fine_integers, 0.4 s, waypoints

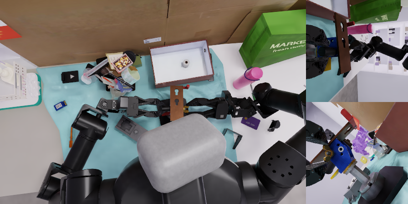R 241 -121 162, 9 100 0, -77 7 -63, 38. L 258 -14 161, -12 -96 -26, -99 13 -1, 22. Camera 139 44 1116, 16 -2 -99, -12 -99 0
24109,-12050,16180,-14211,7529,6203,3772,25755,-1404,16084,12874,-14771,9929,2183

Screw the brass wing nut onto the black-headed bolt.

24117,-12028,16140,-14211,7529,6203,5224,25765,-1460,16098,12883,-14764,9969,0
